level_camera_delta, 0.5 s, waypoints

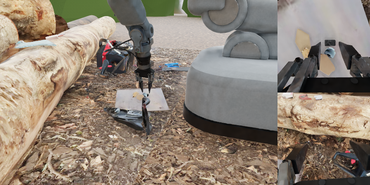R -119 62 1398, -74 64 -20, -27 -1 96, 79. L 36 397 1134, 8 97 21, 93 0 -37, 34. Camera 444, 0 34 94, 100 0 0

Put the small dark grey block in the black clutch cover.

R500500500500500500501 L501513500500500500468
